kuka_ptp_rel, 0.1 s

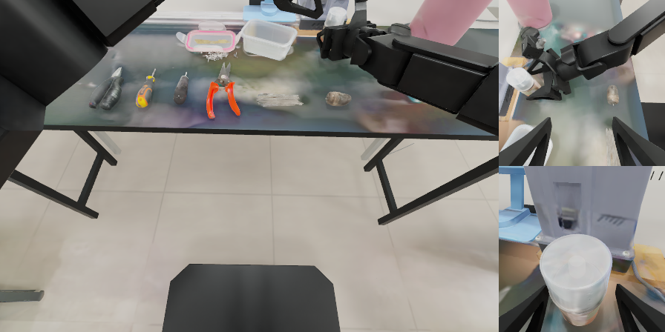R joints -65 34 82 -69 -78 -19 6, 797 -188 30, 90 27 -34, 28 -96 -1, 69. L joints 77 -10 -64 54 78 -48 -57, 664 -85 165, 2 -77 -64, -100 -3 0, 64. Torso joints 120. Base. Camera 219 24 363, 49 -1 -87, 1 -100 2

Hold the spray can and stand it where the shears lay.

R: PTP_REL {A1 0.00, A2 0.00, A3 0.06, A4 0.04, A5 0.00, A6 0.00, A7 0.00}
R: GRIP(69.9)
